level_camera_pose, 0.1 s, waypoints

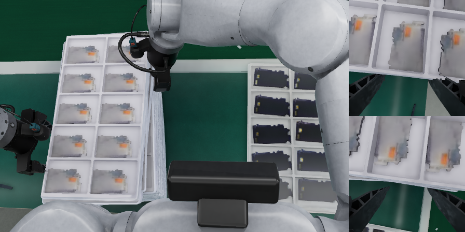R -138 847 441, -27 96 -2, -7 0 100, 83. L -390 850 255, 27 96 2, 7 0 -100, 83. Camera 1002, -11 93 36, 99 11 0
R466712360473596498493500600083 L403713314527596502507500400083

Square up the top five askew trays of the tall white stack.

R465712360473596498493501600082 L405712313527596502507500400082
